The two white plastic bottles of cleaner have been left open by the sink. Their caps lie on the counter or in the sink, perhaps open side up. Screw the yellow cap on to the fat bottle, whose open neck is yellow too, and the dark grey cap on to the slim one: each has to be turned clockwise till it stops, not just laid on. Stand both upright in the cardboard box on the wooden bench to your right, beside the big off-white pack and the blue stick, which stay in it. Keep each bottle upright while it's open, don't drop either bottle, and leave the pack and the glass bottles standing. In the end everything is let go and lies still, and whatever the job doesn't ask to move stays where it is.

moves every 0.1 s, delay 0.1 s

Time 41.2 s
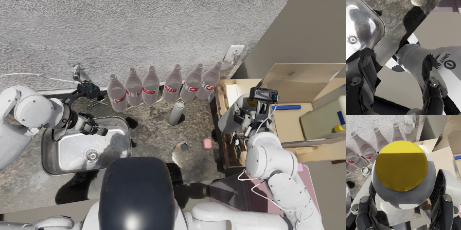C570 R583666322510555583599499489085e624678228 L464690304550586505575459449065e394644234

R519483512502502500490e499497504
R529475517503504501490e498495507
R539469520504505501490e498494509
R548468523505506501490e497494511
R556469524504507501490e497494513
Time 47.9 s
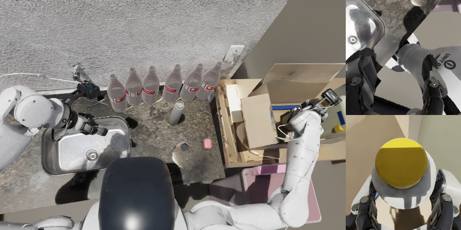C570 R695726347566552554563500422085e628705240 L464690304550586505575459449065e394644234

R498513498
R498513498
R498513498
R498513497498500502490
R498513497498500502490
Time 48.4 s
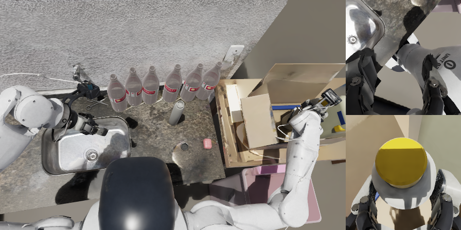C570 R695726348567551554563500422085e628705240 L464690304550586505575459449065e394644234

R498513497498500502490
R500500500500500500490
hold
R500502500
R500502500
R500502500500500500524
R499502500500500500524
R499503499499500501519
R499504499
R500503499
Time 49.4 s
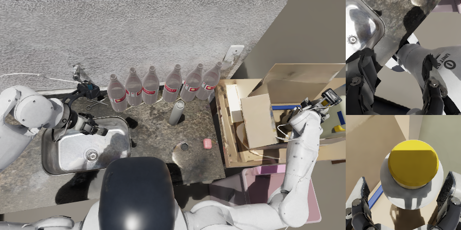C570 R695725348567551554563501422107e628705240 L464690304550586505575459449065e394644234

R500503499
R500503499
R492486493
R484469487
R479456487
R479455487
R480457487
